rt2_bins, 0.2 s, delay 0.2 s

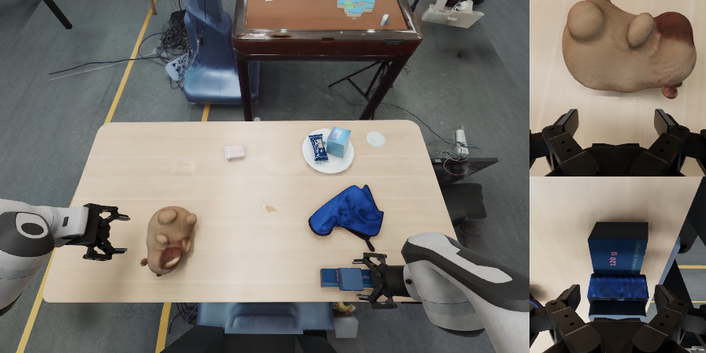R 348 -295 50, -4 57 -82, -100 -8 0, 84. L 414 416 122, 8 -36 -93, -98 -22 0, 85. Camera 349 -18 794, 39 4 -92, 8 -100 -1

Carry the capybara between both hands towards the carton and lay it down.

0 129 138 148 127 128 128 0 129 129 128 127 128 127 0
